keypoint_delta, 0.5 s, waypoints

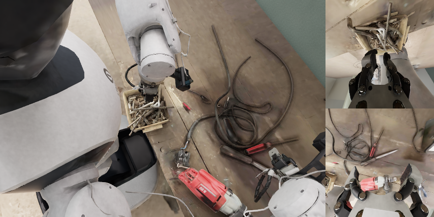R 334 555 30, 44 82 36, 65 -1 -76, 120. L -49 646 272, -15 99 -1, 7 0 -100, 16. Camera 775, 0 94 33, 100 0 0

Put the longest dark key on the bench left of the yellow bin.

L482515484499500497498500506
